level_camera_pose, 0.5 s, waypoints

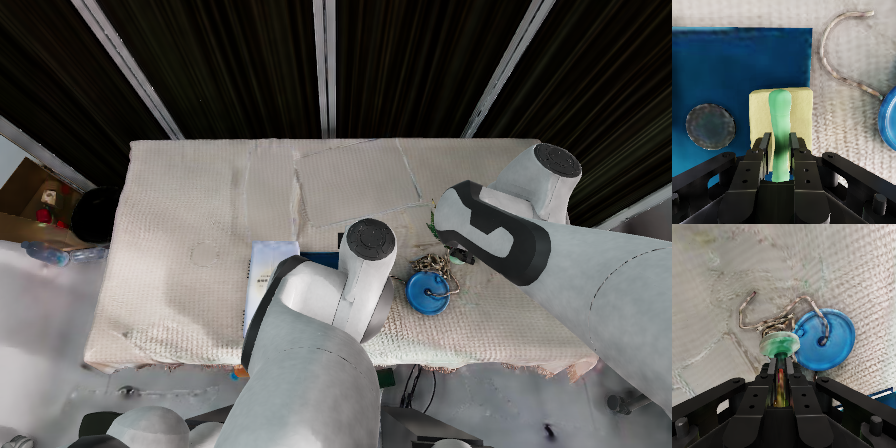R 269 752 251, -13 99 -7, -30 -11 -95, 6. L 52 804 169, 0 100 -1, 100 0 0, 16. Camera 879, 1 93 38, 100 -1 0
R567688313487599493470489405006 L513701292500600499600500500016

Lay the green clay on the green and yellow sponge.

R557687305465593485510488401000 L513702294500600500600500501043
